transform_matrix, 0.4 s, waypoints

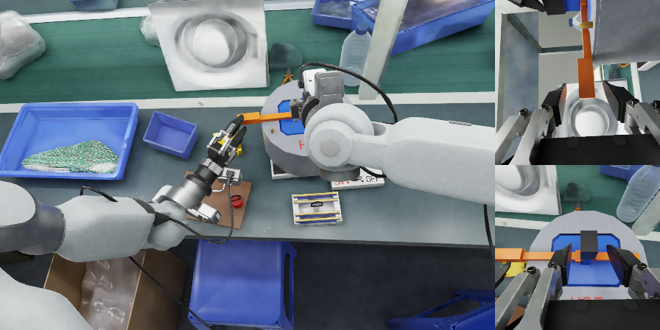R 614 14 216, 70 9 -70, 13 -99 0, 46. L 593 172 154, 89 -46 1, 1 -1 -100, 45. Camera 141 34 850, 44 15 -89, 8 -99 -12
right matrix: 0.697 0.134 0.704 0.614 0.096 -0.991 0.094 0.014 0.710 0.002 -0.704 0.216; gripper: 0.046
left matrix: -0.464 0.007 0.886 0.593 -0.886 -0.010 -0.464 0.172 0.006 -1.000 0.010 0.154; gripper: 0.045

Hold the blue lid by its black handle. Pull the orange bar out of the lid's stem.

right matrix: 0.700 0.127 0.703 0.628 0.090 -0.992 0.091 0.015 0.709 0.000 -0.705 0.200; gripper: 0.003
left matrix: -0.463 0.003 0.886 0.610 -0.886 -0.005 -0.463 0.162 0.003 -1.000 0.005 0.153; gripper: 0.000
